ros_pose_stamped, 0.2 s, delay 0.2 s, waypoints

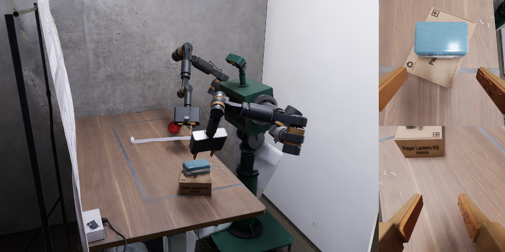R 393 71 138, 27 63 -73, 91 -40 -1, 35. L 450 447 183, -2 -50 -86, -100 2 1, 70. Camera 963 1675 803, -32 -88 -34, -94 34 0
right_pose: {position: {x: 0.3929, y: 0.0705, z: 0.1385}, orientation: {x: -0.779, y: -0.506, z: -0.308, w: 0.205}}
right_gripper: {position: 0.0345}
left_pose: {position: {x: 0.4503, y: 0.4465, z: 0.1834}, orientation: {x: 0.675, y: -0.690, z: 0.180, w: 0.189}}
left_gripper: {position: 0.0695}

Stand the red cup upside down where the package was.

right_pose: {position: {x: 0.3680, y: -0.0419, z: 0.1531}, orientation: {x: -0.798, y: -0.507, z: -0.275, w: 0.178}}
right_gripper: {position: 0.0577}
left_pose: {position: {x: 0.4502, y: 0.4465, z: 0.1862}, orientation: {x: 0.675, y: -0.690, z: 0.181, w: 0.188}}
left_gripper: {position: 0.0706}
